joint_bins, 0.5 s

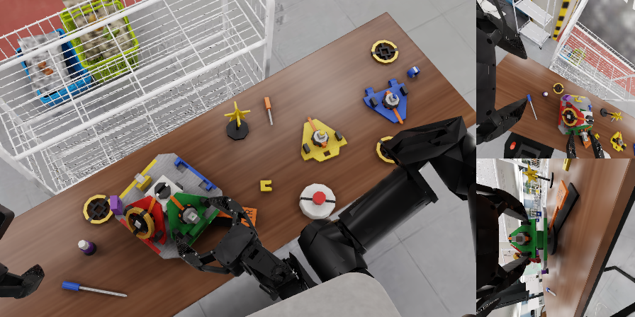R joints -54 -37 113 -118 116 14 69, 411 12 132, 85 32 -42, -35 94 0, 90. L joints -60 72 -58 -122 34 69 -42, 484 302 239, 36 -22 -91, -84 -50 -21, 98. Camera 152 51 1089, 31 -18 -93, -51 -86 0

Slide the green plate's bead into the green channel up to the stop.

130 132 127 129 128 128 134 191 128 128 128 128 128 128 128 255
